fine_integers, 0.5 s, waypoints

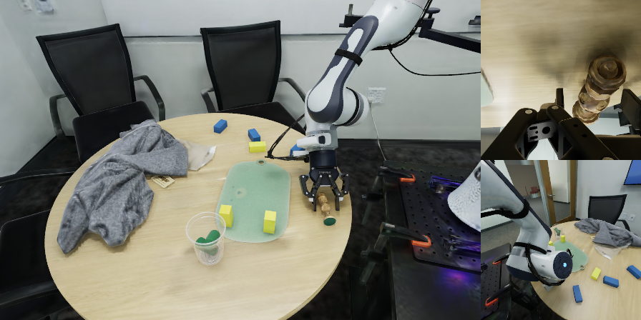R 339 -7 17, -20 68 -70, -96 -28 0, 60. Camera 405 574 651, 23 -73 -64, -96 -27 -3
33939,-721,1737,-20327,15230,8491,6050

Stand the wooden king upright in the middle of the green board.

33901,-867,1941,-20267,15314,8452,2007
